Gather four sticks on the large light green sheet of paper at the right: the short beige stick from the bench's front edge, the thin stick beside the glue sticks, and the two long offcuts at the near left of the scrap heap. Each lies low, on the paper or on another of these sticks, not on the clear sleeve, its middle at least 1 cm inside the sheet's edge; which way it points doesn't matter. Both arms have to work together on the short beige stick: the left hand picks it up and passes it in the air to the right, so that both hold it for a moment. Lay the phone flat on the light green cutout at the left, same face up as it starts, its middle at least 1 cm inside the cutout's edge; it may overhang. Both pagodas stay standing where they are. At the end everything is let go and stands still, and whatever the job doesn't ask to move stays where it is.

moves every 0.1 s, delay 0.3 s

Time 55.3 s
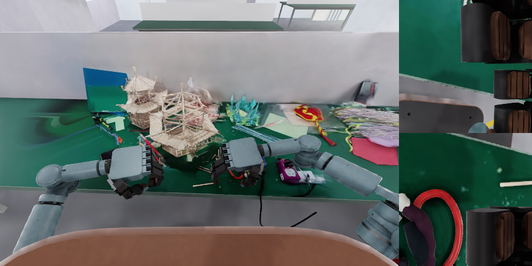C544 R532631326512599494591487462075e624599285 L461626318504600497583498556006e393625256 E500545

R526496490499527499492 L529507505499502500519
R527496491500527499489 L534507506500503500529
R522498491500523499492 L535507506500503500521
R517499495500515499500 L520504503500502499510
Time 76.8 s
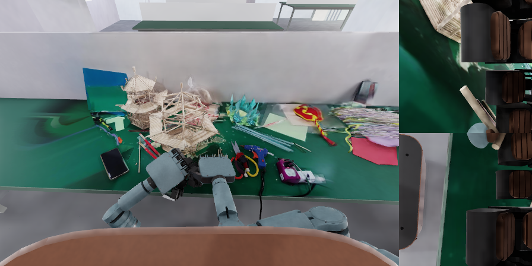C544 R503638329482596479466474410006e578606282 L491634336516585550552449569004e425625240 E500545

hold
hold
hold
hold
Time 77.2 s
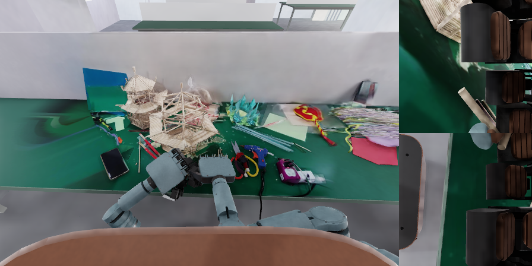C544 R503638329482596479466474410000e579606282 L491634336516585550552449568003e425625240 E500545

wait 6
R500501500500500500514
R500501500499500500514
R500500500499500500518
R500498500500500501512
R500498500500500500506
R500498500
hold
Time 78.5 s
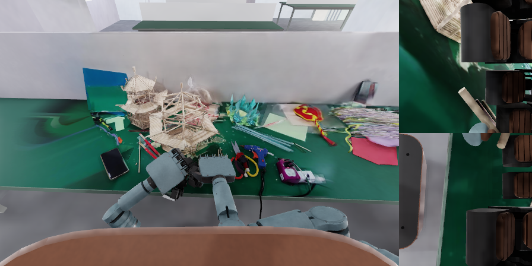C544 R503638329482596479466474410017e579606282 L491634336516585550552449568003e425625240 E500545

hold
hold
hold
R500500501500498501500
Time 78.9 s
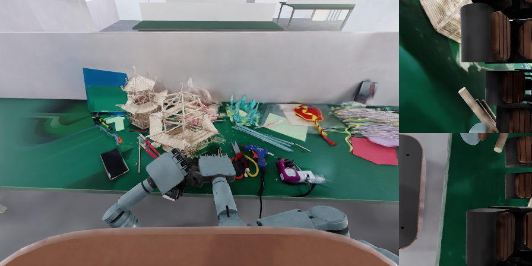C544 R503637329482596479466474410022e579606282 L491634336516585550552449568003e425625240 E500545

R501499502501496501500
R502500503500497500500
R501500503500497500500
R500500501500497500495
R500500500500499500495
R500500500500500501494
